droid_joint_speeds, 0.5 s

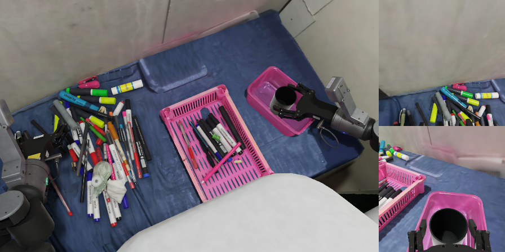R joints -40 56 -3 -82 47 -29 26, 333 -375 69, 82 44 -37, 47 -88 -1, 70. L joints 8 17 3 -125 -25 61 7, 460 205 213, 78 -15 -61, -16 -99 3, 70. Camera 102 29 906, 31 -15 -94, -44 -90 0

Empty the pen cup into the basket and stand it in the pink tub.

[-0.81, 0.14, 0.60, -0.30, 0.20, -0.13, 0.04, 0.00, 0.00, 0.00, 0.00, 0.00, 0.00, 0.00, 0.00, 0.00]
